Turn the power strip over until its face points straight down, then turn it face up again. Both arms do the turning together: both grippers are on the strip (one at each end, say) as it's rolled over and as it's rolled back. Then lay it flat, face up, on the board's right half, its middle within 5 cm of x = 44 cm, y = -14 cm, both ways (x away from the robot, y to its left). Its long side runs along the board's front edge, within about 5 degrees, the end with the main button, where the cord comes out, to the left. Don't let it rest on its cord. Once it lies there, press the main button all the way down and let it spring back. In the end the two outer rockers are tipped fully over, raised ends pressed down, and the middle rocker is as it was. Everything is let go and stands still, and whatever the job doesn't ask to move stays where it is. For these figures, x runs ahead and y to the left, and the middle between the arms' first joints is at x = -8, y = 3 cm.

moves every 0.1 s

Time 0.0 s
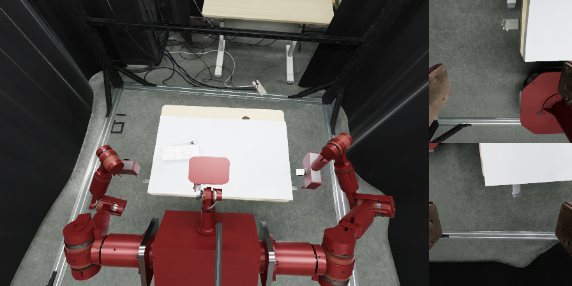C565 R597772324499600494511506599074e639742290 L388781332500600500600500495074e364764294

L502501501e500500499
L504505504500500497500e498501497
L510510509501501494500e497502495
L515513513502501492500e497503493
L519516516503501491500e496504492
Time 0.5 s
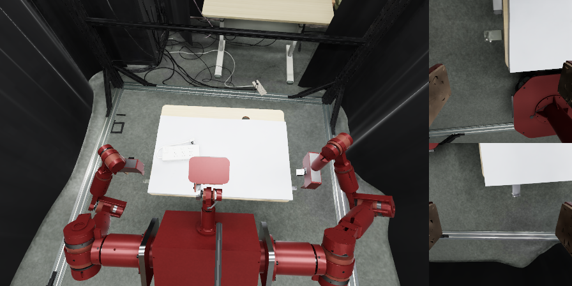C565 R597772324499600494511506599074e639742290 L395785337511599503599490492074e363765292

L521518519503502489500e495504490
L522519522504501487500e494504489
L522520525505500487500e494504488
L521520526506499488500e494504488
L518519526507498488500e494504487
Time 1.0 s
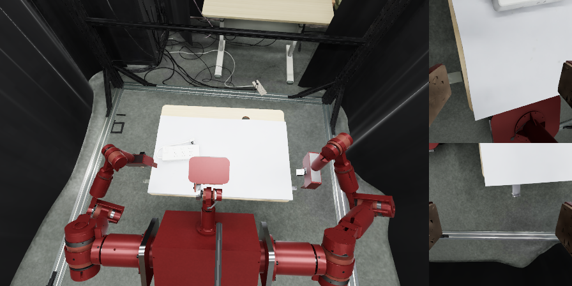C565 R597772324499600494511506599074e639742290 L409795350535593512593466488074e360767286

L515517527508498488500e495504487
L511516527507497489500e495504488
L507515526507496491500e495503489
L503514523507496492500e495503489
L500512520507496493500e495502489
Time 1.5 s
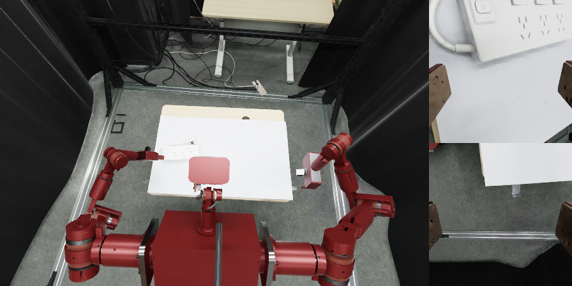C565 R597772324499600494511506599074e639742290 L416802364552581527586450486074e358769281

L498510516505496495500e496502491
L496508511503497497500e497501494
L496505506502498499500e498500496
L496503502e498500498
L497502500
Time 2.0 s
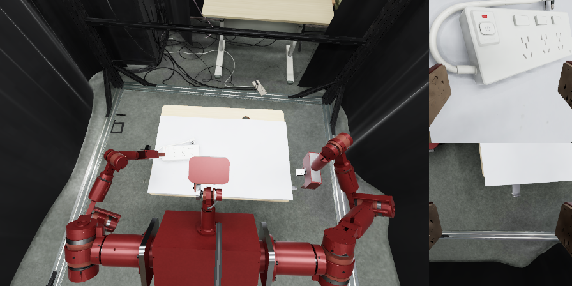C565 R597772324499600494511506599074e639742290 L416804368554577532584447486074e357769279

L497502500
L497502500
L497502500
L498501500
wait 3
R495502503501501501500e498502501
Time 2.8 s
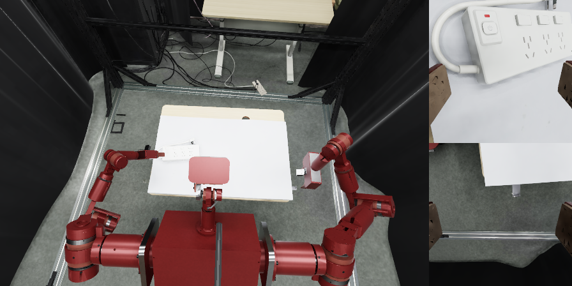C565 R597772324499600494511506599074e639742290 L416804368554578532584447487074e357769279

R483507512502504505500e490508503
R466513524503508509500e480516505
R450519533504513513500e470522507
R437522541505516516500e461528506
R428524545504519518500e452530504
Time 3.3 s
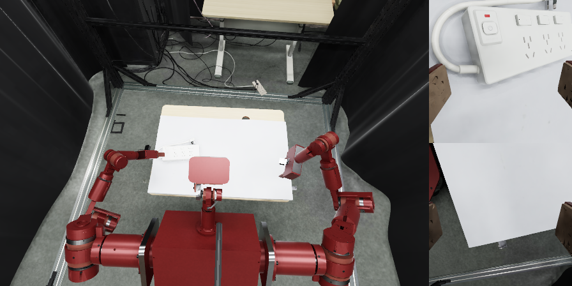C565 R572781342476597505533503594074e623753293 L416804368554578532584447487074e357769279

R420526548503522519500e444531502
R415527546502523519500e437530498
R413526542500524519500e432527493
R413526537498524518500e429522489
R414526530497523517500e429516485
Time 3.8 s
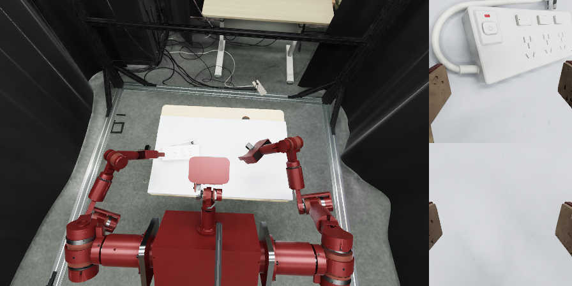C565 R528795368451584525568519570074e588766291 L416804368554578532584447487074e357769279

R414523521496521515500e429510482
R417520512496519514500e432504480
R423515505496516512500e439498479
R429511499496514510500e445493481
R437505496497511509500e453491482
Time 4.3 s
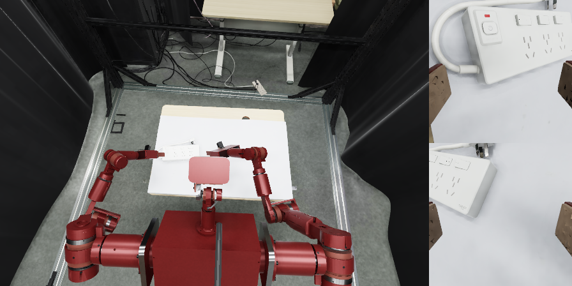C565 R487804374443573537580541544074e556767282 L416804368554578532584447487074e357769279

R448501494498508507500e463490486
R463499494498506505500e474492490
R479499496499503503500e485494494
R492500499e494498498
hold
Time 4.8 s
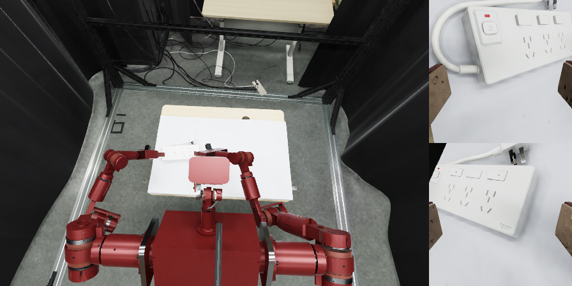C565 R473804373441570540580547537074e545764278 L416804368554578532584447487074e357769279

hold
hold
hold
R500504503500500500460 L499504504500500500460
R500509507500500500460 L498508508500500500460
R500511508500500500460e515500515 L498509510500500500460
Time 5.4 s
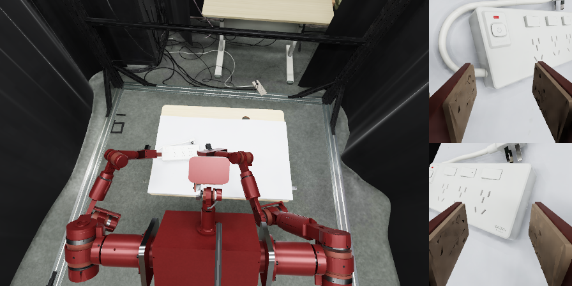C565 R473807374441570540580547536027e546763280 L414807370554578532584448487026e357769279

R500511508500500500462e519500517 L499509510500500500462
R501511509500500499485 L499508510500500500485
R500510509 L498508510
R500509508e511497512 L498507508
R499510506e513497513 L500509507
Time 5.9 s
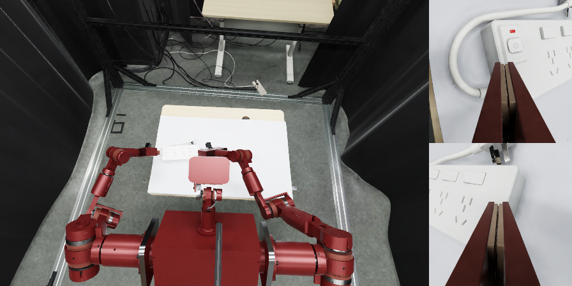C565 R473812378441571540581547535000e551762286 L414811375554578532584448487000e359768282

R499511506 L501511506
R499511506 L500512505
R499511505 L500511506
R500506503e508497508 L500506504
R499505502e509498508 L501506501
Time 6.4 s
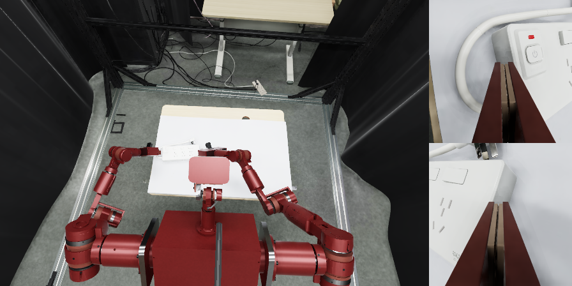C565 R473818381441571540581547535000e554760291 L414817378554578532584448487000e361768284

R499508501 L501509500
R500508500 L501508500
R499506500 L502505500
R497504500 L503504500
R496501499e505498504 L504502500
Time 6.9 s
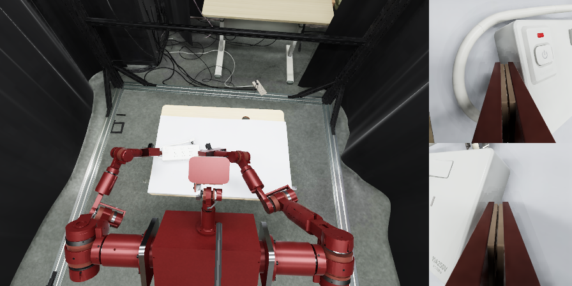C565 R472821381441571540581547536000e554759292 L415820378554578533584448487000e362769284

R496498498e506499504 L504498500
R497496498 L504496499
R496496498 L504496499
R496495498 L504494500
R496493498 L505493500
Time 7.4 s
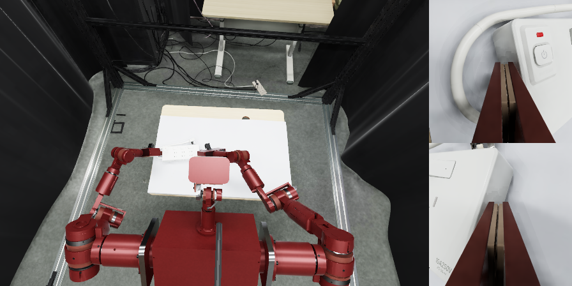C565 R472820380442571540581546535000e556759293 L415819377552579532585449488000e362769284

R499490498502500501500e511504500 L506490500502501500500
R502487497504501501500e517509497 L507487499504502500500
R502492497503501500500 L506490499503501499500
R500497498 L504496499
R499499499 L503499500
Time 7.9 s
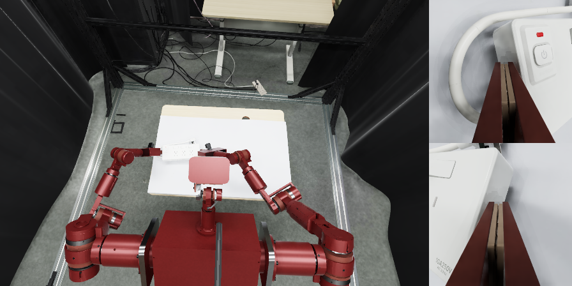C565 R473816380443570544582544536000e560761292 L416815377552578535585449485000e362769283

R498499500 L503499500
R498498499 L503499500
R498498499 L503499500
R498499499 L503498500
L503498500
R498499500 L503499500
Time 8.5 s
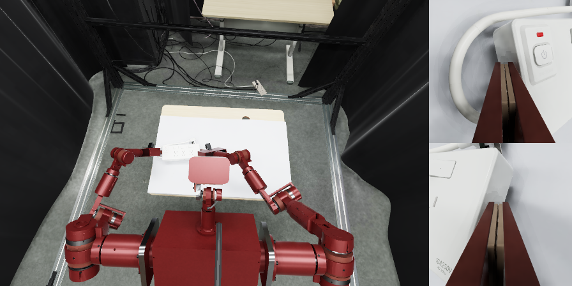C565 R473817380443570543582544536000e560761292 L416816377552578535585449485000e362769282

R498498500 L503499500
R498498499 L503499499
R498499499 L503498499
R498499500 L503498500
R499499500 L503499500
R499498499 L503499500
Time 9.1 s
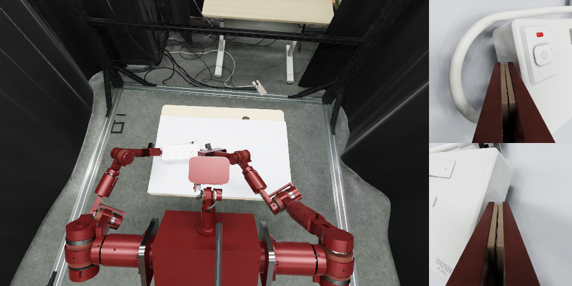C565 R473817380443570543582544536000e560762292 L416816377552578535585449485000e362770282

R498498499 L503498500
R501494498505500501500 L506493499505501500500
R504489496510500502500 L509488498510502500500
R504489494510501501500 L509488497510501500500
R505489494510501501500 L509488496510501500500
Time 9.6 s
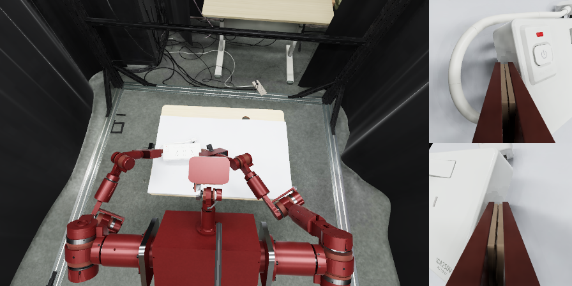C565 R475812379443563553582540541000e564767286 L418811377552573544585453477000e361772277

R506489494510500501500e517513487 L509488496510501500500
R506490494510500501500e516511488 L510489496510501500500
R505489494510500501500 L510489496510501501500
R506490494510501501500 L510489495510501500500
R506490494510501501500 L510489495510502500500
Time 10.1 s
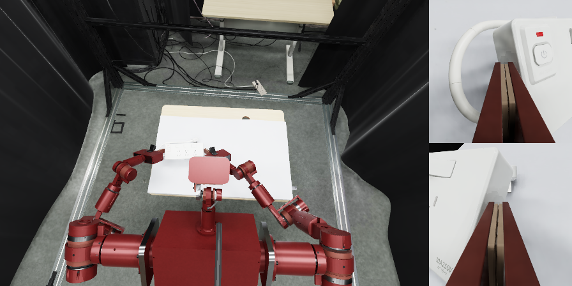C565 R478806377443552564582533546000e570773279 L422805375552564556585458468000e361775268

R506490493510500501500 L510489495510501500500
R506490493510500501500 L510489495510501500500
R506490493509500501500 L511489495509501500500
R506491493509500501500 L510490495509501500500
R506489493510500501500 L510489495510501500500
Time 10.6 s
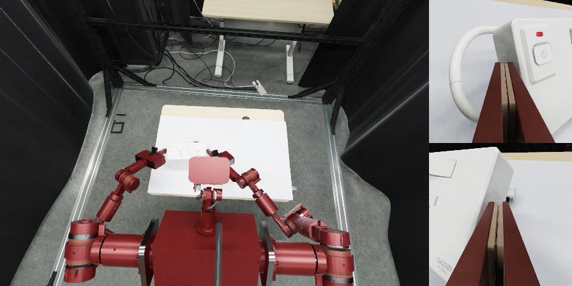C565 R483800374444537574583524551000e575778269 L426799373553552567585467459000e364778258

R506490492510501500500 L511489494510501500500
R506491492510501500500 L510489494510502500500
R505490492510500501500 L510489494510502499500
R505490493510500501500 L510490494509501499500
R506490493509500500500 L510489494509501500500
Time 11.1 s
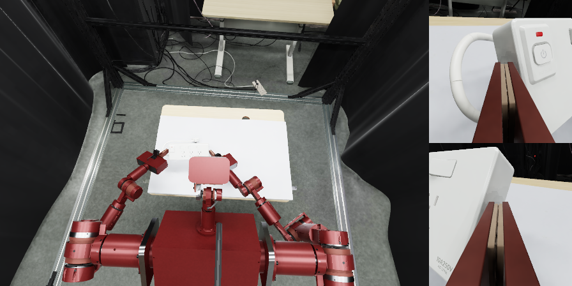C565 R487795370445522580583514553000e578780260 L430793370554538575584475452000e366779249

R506489492510500500500 L510489494510501500500
R505490492510500500500 L510489494510501500500
R505490492510500500500 L510489494509501499500
R506489492510501500500 L510489494509501499500
R505490492510501500500 L509489494510502499500
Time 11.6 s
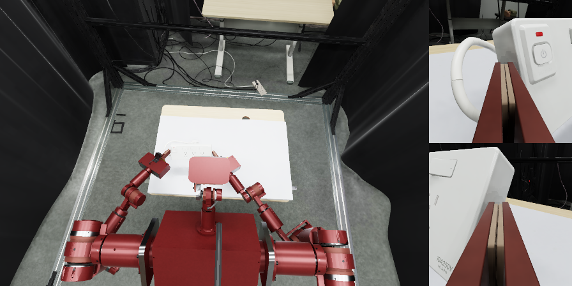C565 R490789367446507584584503554000e580782253 L434787367556523580583485446000e367779243

R505490492510500500500 L509490493510502500500
R505490492510500500500 L509490493509501500500
R505490492510500500500 L509489494509501499500
R505489492509500500500 L509489494509502499500
R504489492510500500500 L509489493509502500500
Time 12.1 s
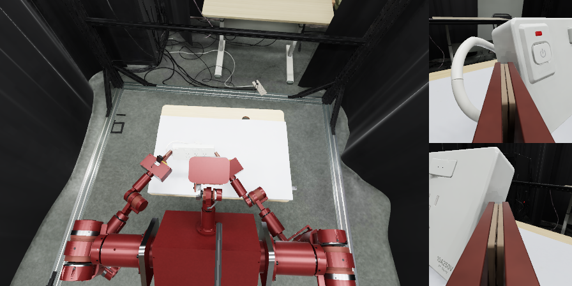C565 R494783363447491584585494553000e581783248 L438781364558508581581495442000e366778239

R504490491510500500500 L509490493509502500500
R505490491510500500500 L509490493509502499500
R504490491510501500500 L508488494510501499500
R504490492509501500500 L508489494510501499500
R504490492509500500500 L508490493509501499500
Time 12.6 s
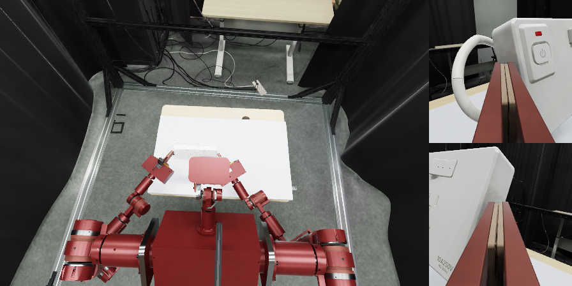C565 R497777359448477582586485550000e581783245 L441775361559493580580504441000e364778239

R504489492510499499500 L508489492509501500500
R504490492510499499500 L508489492510501500500
R504489492511500500500 L508490492510501499500
R504489492511500500500 L508489492510501499500
R503490492510499499500 L508489492510501500500
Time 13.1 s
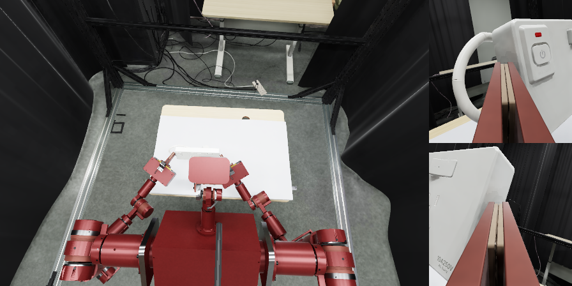C565 R500771355448461576585474545000e582783245 L444769357560476576580516442000e364778239

R503489492510499499500 L508489492510501500500
R504489492511499500500 L507488492510501500500
R504489492511500500500 L507489492510500500500
R503488492511500499500 L507489492510500500500
R503489492511499499500 L507489492511501500500
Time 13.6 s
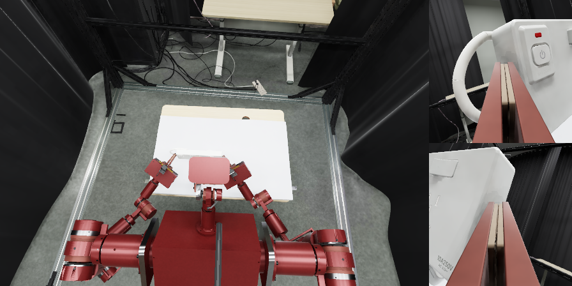C565 R503765351447447566585464539000e583783247 L447763352560461570580526446000e366778241

R503489492511499500500 L507489492511501500500
R503489492511500500500 L507489492511501500500
R503489492511500499500 L507489492511501500500
R502489492510499499500 L507489492511501500500
R502489492511499500500 L506489492511501500500
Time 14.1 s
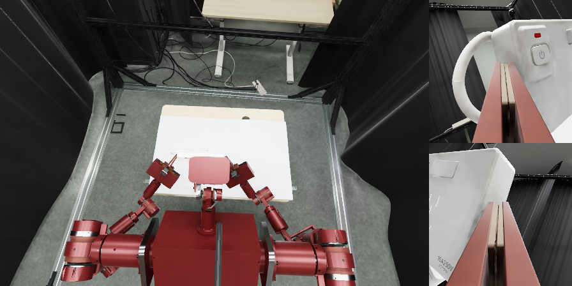C565 R506759347446435554584455530000e583783252 L449757348560447560580537452000e368779246

R503489492511499500500 L506488491511501500500
R502489493511499499500 L506489491511501500500
R502489493512499499500 L506489492511500500500
R502489492512500500500 L506489492512500500500
R502489492512500500500 L506489491512501500500
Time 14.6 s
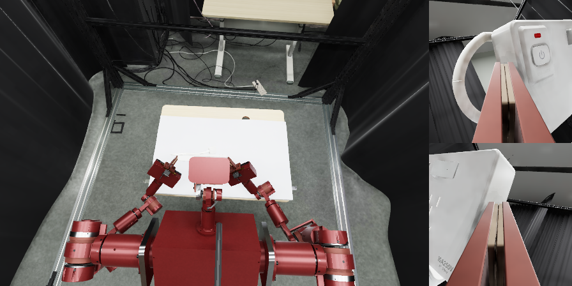C565 R507753343445426539584449521000e583782258 L451752344559436548580545461000e370780251

R502489493514499499500 L506489492514501501500
R502488493516499499500 L506488492516500501500
R502489493517499499500 L506488492517500500500
R501489492517499499500 L505489492517501500500
R501488493516499500500 L505489492517501501500
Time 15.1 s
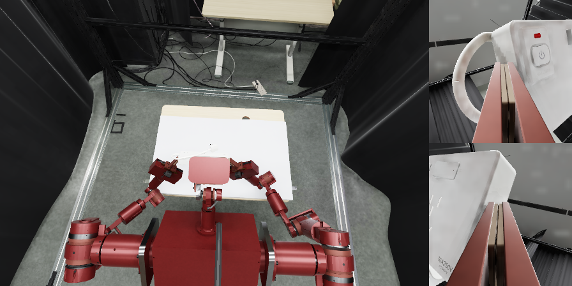C565 R509746338444418513582444503000e582778271 L453745339559423525581555478000e375779263

R502488493516500500500 L505490492517500501500
R501488493517499499500 L505489492517500500500
R501489494517499499500 L505489492516500500500
R501489494518499500500 L505491493517500500500
R500491495518499500500 L504492494519500501500
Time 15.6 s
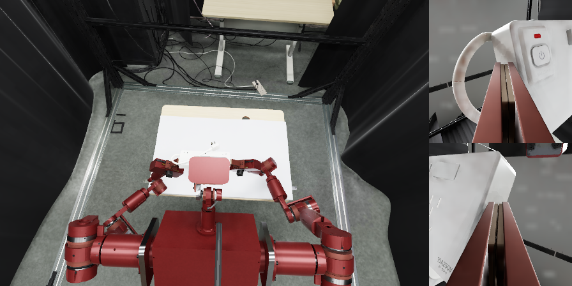C565 R511740335443419485582445485000e579770286 L454740335558418499582558497000e380777276

R500491495518499500500 L504492495519500501500
R500490496519499499500 L504492496519499500500
R500490496519499499500 L504492495519500500500
R500491496519499500500 L504492496519500501500
R499494498513499500500 L504494498514499501500
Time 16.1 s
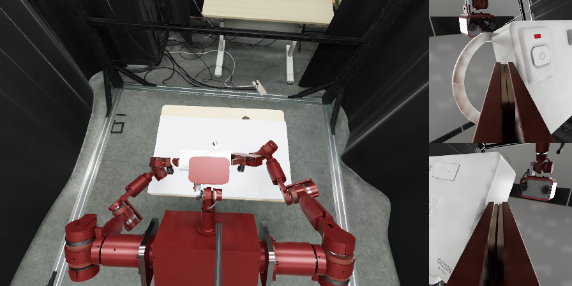C565 R511736332442430458582453467000e576757301 L455736332557423471582554517000e385770291

R499495499507499499500 L503497499508499500500
R499498499503500499500 L502499499504500500500
L503500500
R498501500 L502500501
R498501501
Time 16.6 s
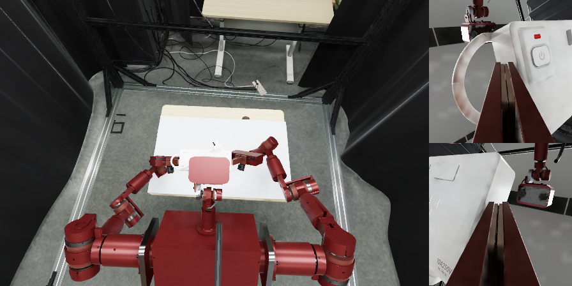C565 R512735332442432454582454465000e575755304 L455735331556424467583553520000e386769294

R498501501 L502501500
L502501500
L502500500
L503501500
L503501501
L502501501
L502500500
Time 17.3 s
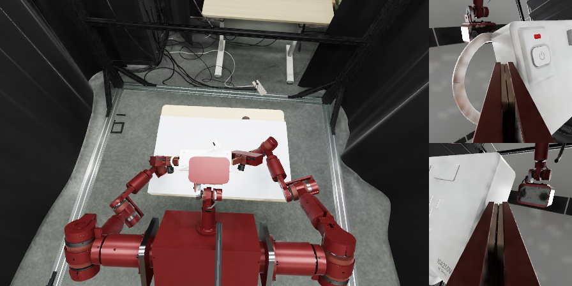C565 R512735332442432454582454465000e575755303 L455735331556424467583553520000e386769293

L502500500
L502501501
R499504503491500500500 L503504503491500501500
R500508505483500500500 L504507505483500501500
R501511505481500500500 L504510505481500501500
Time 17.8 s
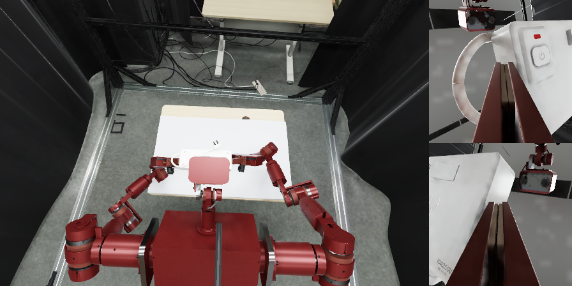C565 R512737333443425466582450473000e577761298 L456736333557420479582556511000e384772287

R500510505481500500500 L504510505481500501500
R500510504480501500500 L504509505481500501500
R501511504480501500500 L504509505481500501500
R501512505481500500500 L505510505481500500500
R501514506481500500500 L505512506482501500500
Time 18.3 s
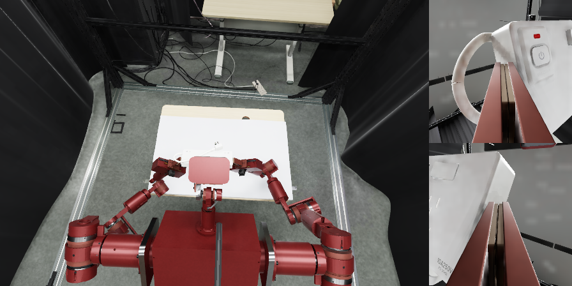C565 R513741337445417495583445492000e582773281 L457741337558419509582557490000e380778272

R501514506483500500500 L505512507483501501500
R501515506483500500500 L505512507483501501500
R502513507483501500500 L505512507483501501500
R502513507483501500500 L506512507483501501500
R502514506483500500500 L506512507483501501500
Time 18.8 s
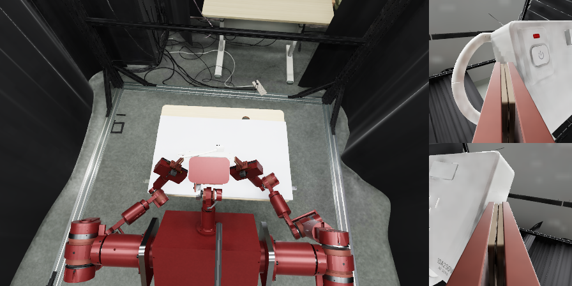C565 R516748341447418523585448509000e586779267 L459746342560427533580552471000e377780260

R502514506483500500500 L506512507483501501500
R502513506484500500500 L506512506484500500500
R503513506486500500500 L506512506485500500500
R503513506488501500500 L506511507487501501500
R502513506488501500500 L506511507489501500500
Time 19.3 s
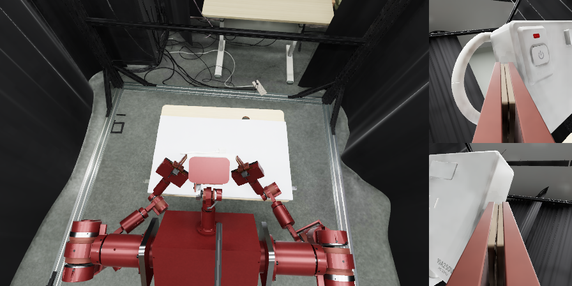C565 R518754345449426545586454522000e590782256 L462752346561440551579544457000e376781252

R502513506489500500500 L506511506489501500500
R503513505489500500500 L507511506489501500500
R503512505489501500500 L507511507489501500500
R503512506489500500500 L507511506489501501500
R503512506490500500500 L507510506489500500500
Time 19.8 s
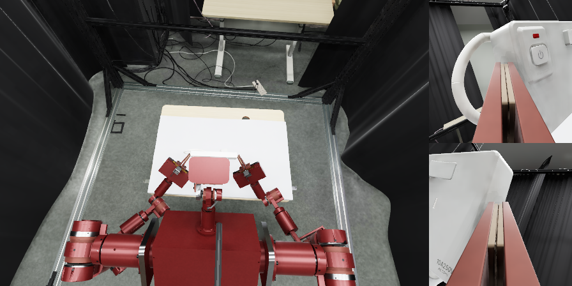C565 R521759349451436559587461530000e594782249 L464758350562451561578536449000e377781248

R504512506490501500500 L507511507489500500500
R503512505489501500500 L507511506489501500500
R503512505489500500500 L508510506489501500500
R504512505489500500500 L508510506489501500500
R504512505489500500500 L507510506489501500500
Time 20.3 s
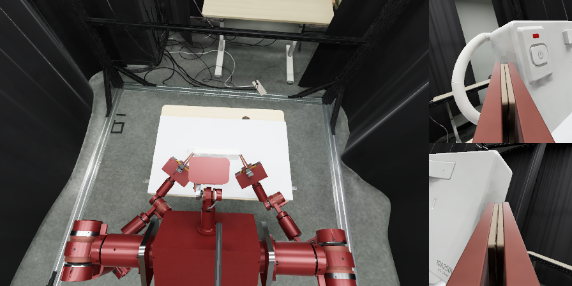C565 R524765353453448571588470536000e597782244 L467764354563465570578525442000e380782244

R504512504490500500500 L508510506489500500500
R504512504490501500500 L508510506490500500500
R504512505490501500500 L508510505490501500500
R505511505490500500500 L509510506490501500500
R505511505490500500500 L509510506490500499500
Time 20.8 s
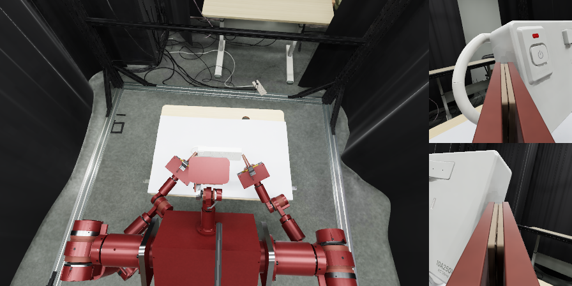C565 R527772356455462581589479540000e601782240 L471770357563480575577515438000e385783242

R505511504491500500500 L508510505490500499500
R505511504491500500500 L508510505490501500500
R505511504490501499500 L509510506489501500500
R505511504490501500500 L509509506490500499500
R505511504490500500500 L509509505490500499500
